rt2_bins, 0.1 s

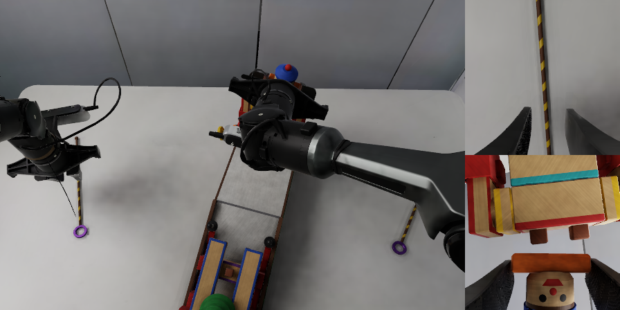R 431 -80 235, 88 -21 -41, 29 95 12, 60. L 344 354 61, 17 5 -98, 30 -95 0, 27. Camera -35 5 665, 58 1 -81, 1 -100 0

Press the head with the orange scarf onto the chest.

0 128 128 128 128 128 128 131 128 128 128 128 128 128 183
